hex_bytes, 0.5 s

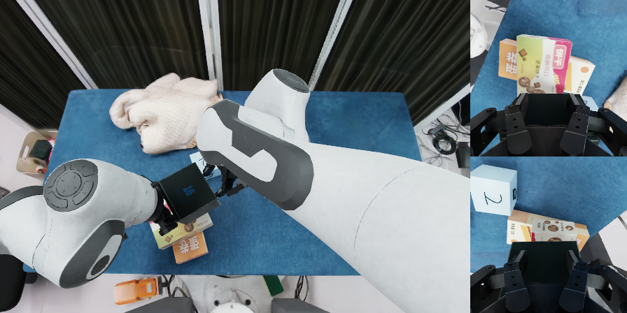R -50 680 202, -44 86 -27, 53 0 -85, 51. L -160 679 138, 14 98 11, -53 -2 85, 51. Camera 874, 0 93 37, 100 0 0

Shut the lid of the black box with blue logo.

73E7DB90582E7F185867894284681F81D7FB85D651
